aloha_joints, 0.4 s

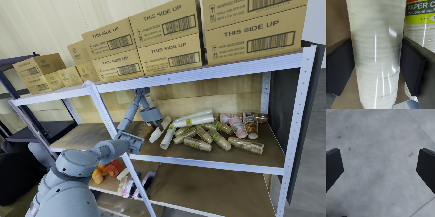R joints 114 -76 -88 -78 16 51 -6, 564 -420 -286, 57 -2 -82, 0 -100 3, 88. L joints -146 -44 81 -64 -43 112 -2, 533 816 63, 11 -18 -98, 39 -89 21, 45. Base. Head 54 32. Camera 145 33 613, 47 78 -41, 77 -59 -24
[-2.550, -0.773, 1.413, -1.122, -0.743, 1.955, -0.043, 0.51, 1.994, -1.328, -1.529, -1.359, 0.274, 0.888, -0.113, 1.00, 0.000, 0.000, 0.000, 0.950, 0.560]

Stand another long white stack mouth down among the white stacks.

[-2.635, -0.741, 1.761, -1.194, -0.573, 1.978, 0.099, 0.48, 1.994, -1.328, -1.529, -1.359, 0.274, 0.888, -0.113, 0.99, 0.000, 0.000, 0.000, 0.949, 0.559]
